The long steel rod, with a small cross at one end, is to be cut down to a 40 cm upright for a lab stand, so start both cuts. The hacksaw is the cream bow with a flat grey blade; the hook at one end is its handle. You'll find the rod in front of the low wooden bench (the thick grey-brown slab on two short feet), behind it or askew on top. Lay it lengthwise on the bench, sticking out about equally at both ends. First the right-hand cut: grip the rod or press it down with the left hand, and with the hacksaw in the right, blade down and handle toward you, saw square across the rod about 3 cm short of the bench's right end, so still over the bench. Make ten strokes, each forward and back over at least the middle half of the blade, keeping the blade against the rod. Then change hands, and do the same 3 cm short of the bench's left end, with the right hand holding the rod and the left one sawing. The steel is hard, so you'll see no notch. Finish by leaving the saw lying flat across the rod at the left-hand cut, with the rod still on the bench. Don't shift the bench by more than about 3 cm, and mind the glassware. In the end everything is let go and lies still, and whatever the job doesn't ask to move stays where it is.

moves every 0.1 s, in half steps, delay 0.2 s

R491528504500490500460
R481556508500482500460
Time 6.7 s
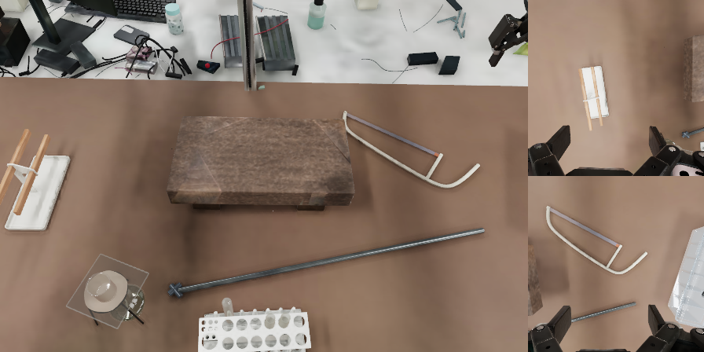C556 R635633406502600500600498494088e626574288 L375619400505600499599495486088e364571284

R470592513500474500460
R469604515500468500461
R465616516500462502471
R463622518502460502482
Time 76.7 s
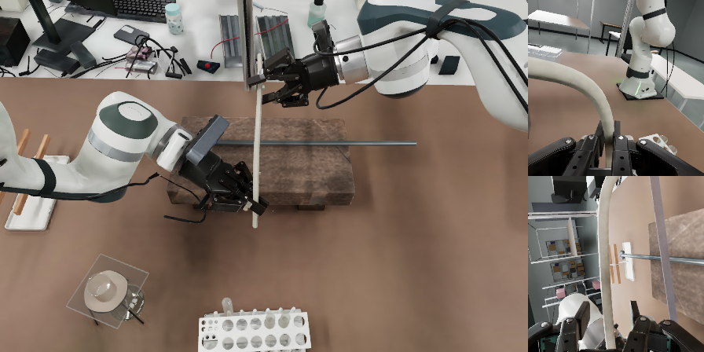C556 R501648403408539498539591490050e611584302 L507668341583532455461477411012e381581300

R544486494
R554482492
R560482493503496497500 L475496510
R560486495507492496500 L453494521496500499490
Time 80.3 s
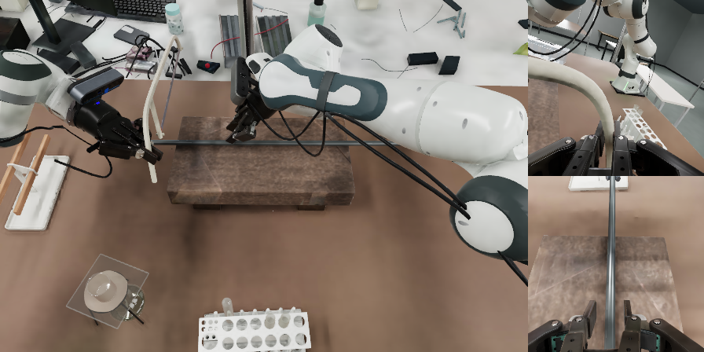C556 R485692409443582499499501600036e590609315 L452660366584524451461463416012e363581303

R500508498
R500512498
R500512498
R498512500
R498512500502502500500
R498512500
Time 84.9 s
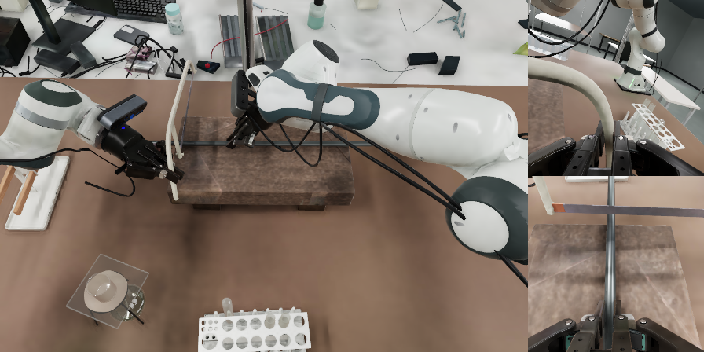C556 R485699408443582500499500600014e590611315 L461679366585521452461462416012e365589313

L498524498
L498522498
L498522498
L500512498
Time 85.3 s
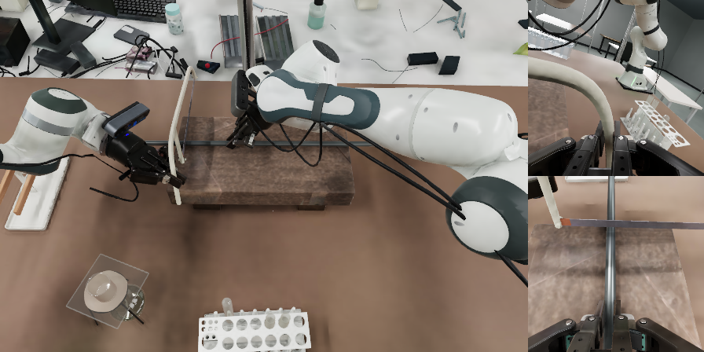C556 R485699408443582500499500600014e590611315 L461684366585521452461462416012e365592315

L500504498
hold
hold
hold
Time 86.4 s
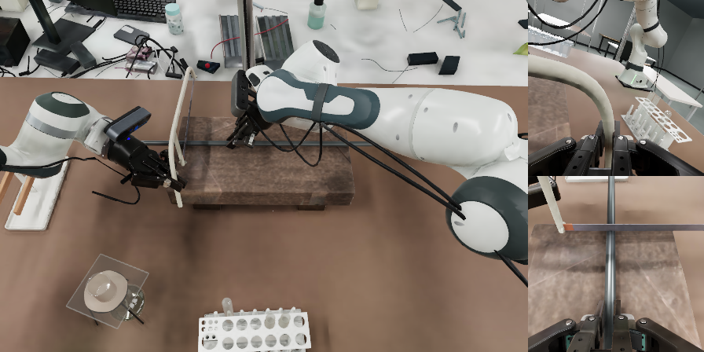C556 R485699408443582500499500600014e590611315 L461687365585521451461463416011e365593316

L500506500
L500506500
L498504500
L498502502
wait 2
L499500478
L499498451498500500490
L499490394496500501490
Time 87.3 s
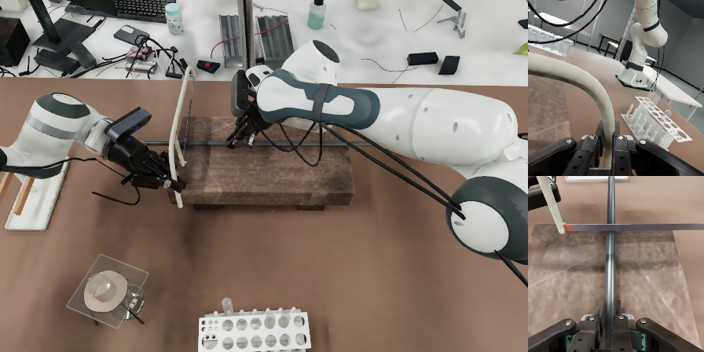C556 R485699408443582500499500600014e590611315 L461687365585521452461463416011e366591315

L502482352494502501490
L502480336
L501480340496500501490
L501484375
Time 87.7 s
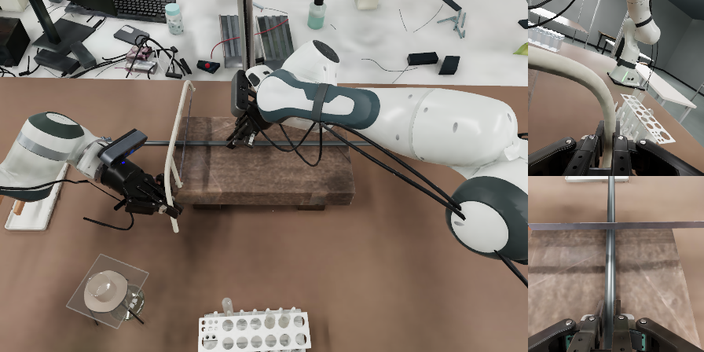C556 R485699408443582500499500600014e590611315 L461686340584521450461459417011e367583304

L501486402496500499490
L502488479494500499490
L499490533494500499490
L499494597
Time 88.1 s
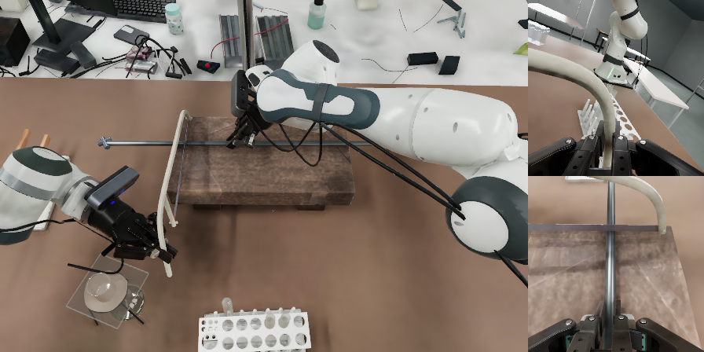C556 R485699408443582500499500600014e590611315 L461685322584521450462456418011e368576295

L498500621
L501502625
L501500616
L501498598
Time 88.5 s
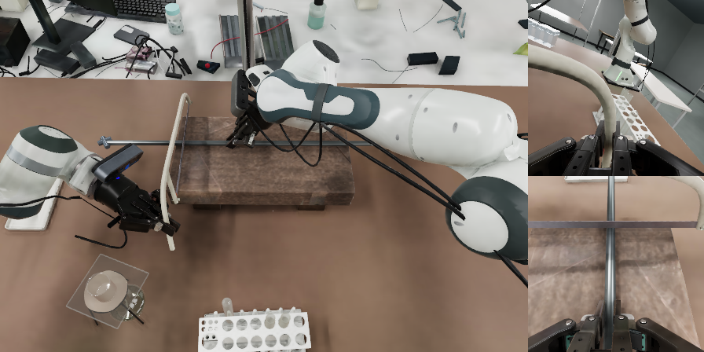C556 R485699408443582500500499600014e590611315 L460686344585520451463455418011e366582304

L502498590
R501500496 L503498567
R501500496 L502498553
R501500496 L501496496
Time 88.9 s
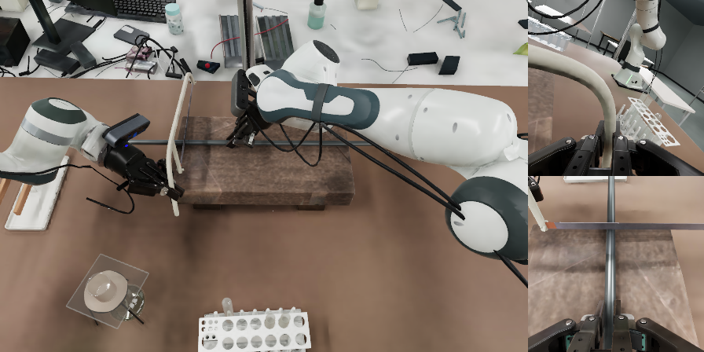C556 R485699408443582501500499600014e590611315 L460686363584520450463455419011e365591314

R501500496 L502494452
R501500496 L502492387
L503486350
L502484336
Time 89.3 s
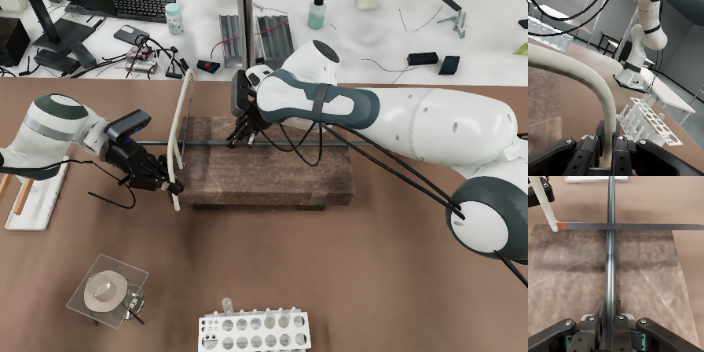C556 R485699408443582500499500600014e590611315 L460686357584520450462455419011e365589312

L502484342
L502486372
L503488401
L503490479
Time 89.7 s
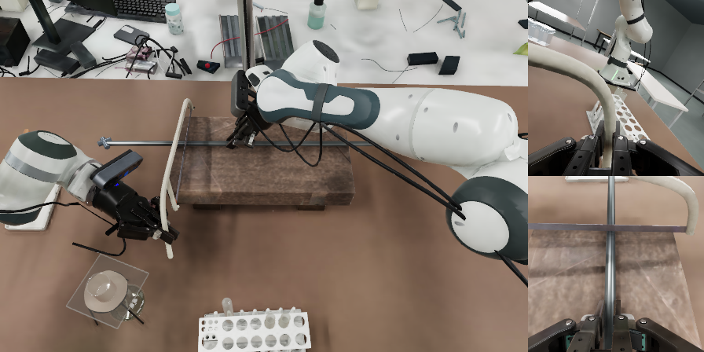C556 R485699408443582500499500600014e590611315 L460685327584520450463455419011e367578298

L501494533
L501498596
L498502621
L500502627
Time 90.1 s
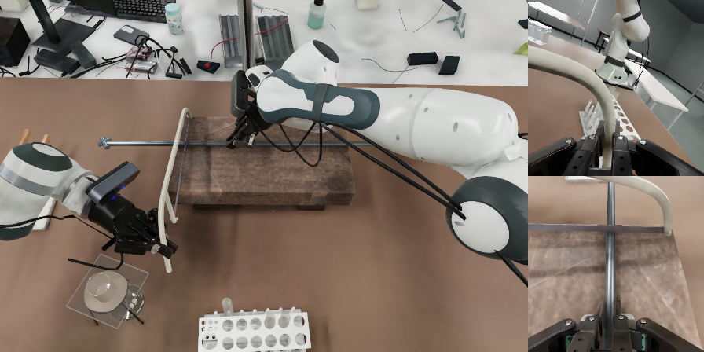C556 R485699408443582500499500600014e590610315 L461684330584521451463455418011e367578297

L501500616
L501498598
L502498590
L502498565
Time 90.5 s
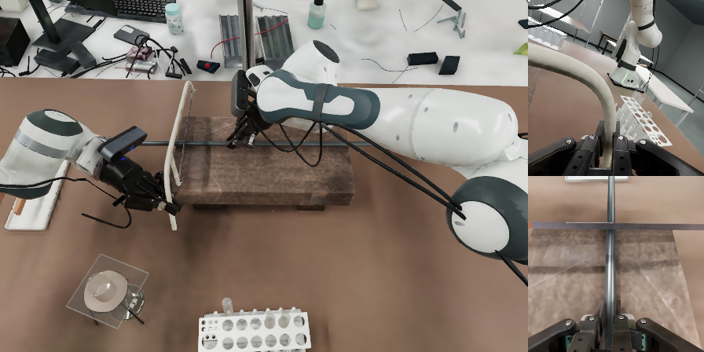C556 R485699408443582500500500600014e590610315 L460686355585520451463455419011e365588311

L503498551
L503496495
L502494454
L502490389
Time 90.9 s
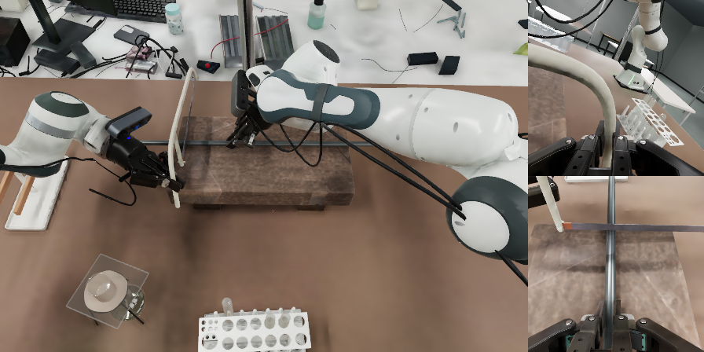C556 R485699408443582500500500600014e590610315 L460686366584520450463455419011e365592315

L503486350
L502484336
L501484340
L502486372
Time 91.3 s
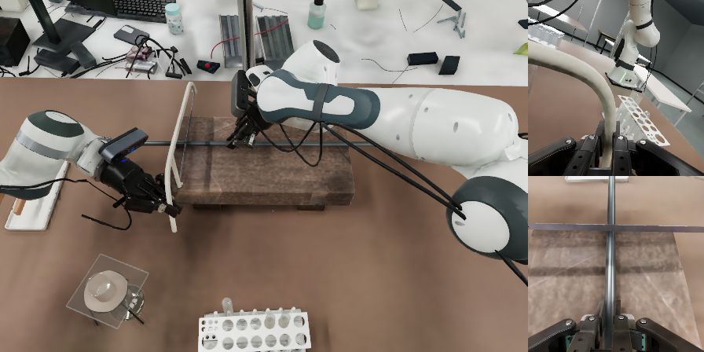C556 R485699408443582500499500600014e590610315 L461685341584520450462455419011e366583305

L503488401
L502492479
L501494533
L501498596
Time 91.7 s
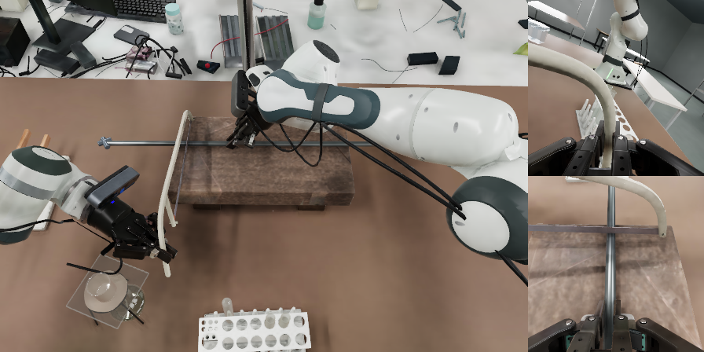C556 R485699407443582500499500600014e590610315 L461684322584521450463455419011e368576295

L501502623
L500502627
L501498616
L501498598
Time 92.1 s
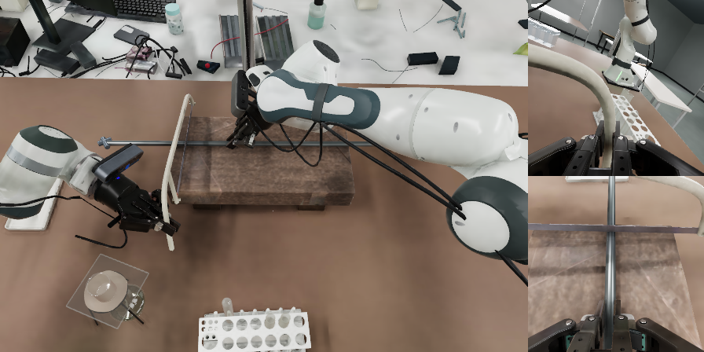C556 R485699408443582500499500600014e590610315 L460686345585520451463455418011e366583305

L502498590
L502498565
L501498551
L501496522
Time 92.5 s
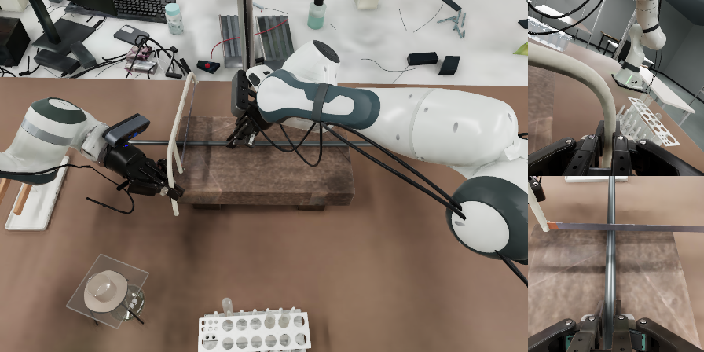C556 R485699408443582500500499600014e590611315 L460686363584520450463455419011e364591315

L501496506
L502496498
L502496498
L502496498
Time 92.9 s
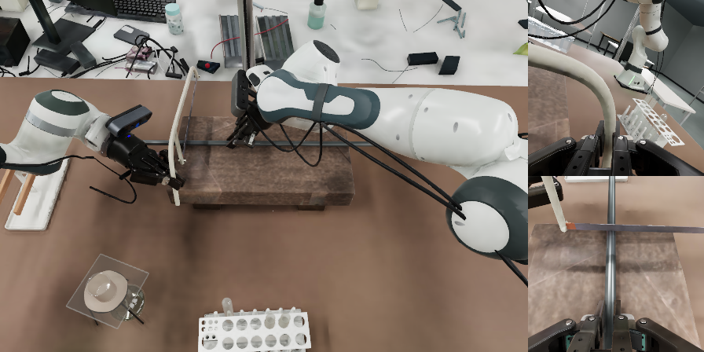C556 R485699408443582500499500600014e590611315 L460686366584520450462455419011e364593316

L502496498
L502498498
L502498498
L502498498
L502498498
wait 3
L499498469
L500496443
L500494391500498498490
L501492367
L499494349
L500492351502498500490
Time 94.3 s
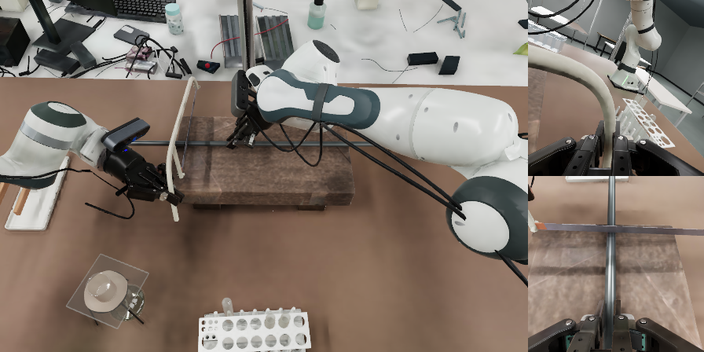C556 R485699407443582500499500600014e590611315 L461685348584518449461455419011e365586308

L501492385502496498490
L499496412
L498498490500496498490
L499500541
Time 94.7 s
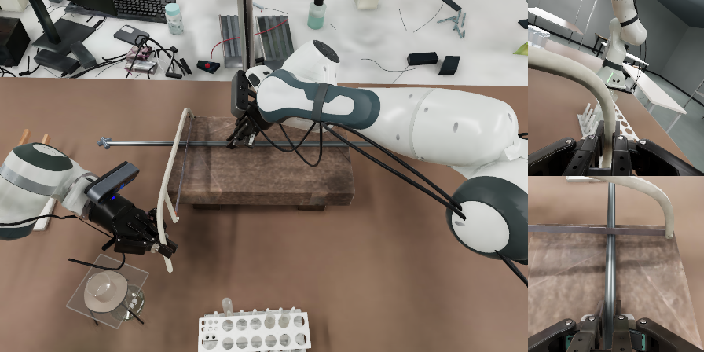C556 R485699407443582500499500600014e590610315 L461684322585518451462456418011e367576296

L499502605
L498508631
L500508637
L499508625
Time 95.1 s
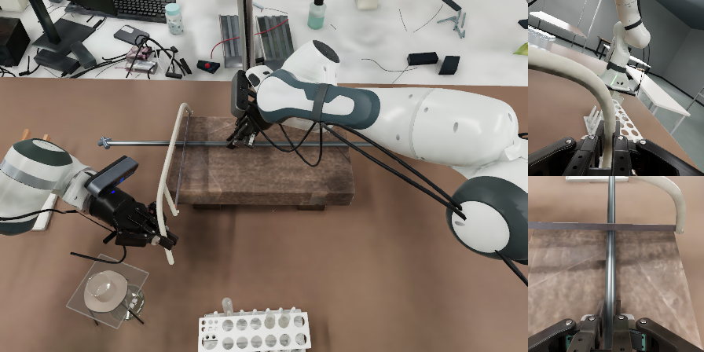C556 R485699407443582500499500600014e590610315 L460684337586517452463457418011e366580301

L499508607
L499506598
L500506576
L499506560
